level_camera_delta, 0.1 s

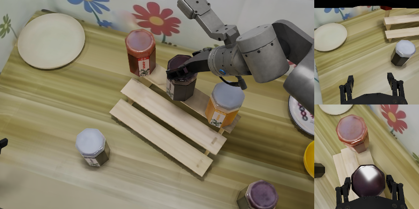R 60 654 389, -41 81 41, 78 8 63, 72. L -364 694 241, 52 57 64, 78 0 -63, 72. Camera 906, 0 91 40, 100 0 0

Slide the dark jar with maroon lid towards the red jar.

R498512497503499495501
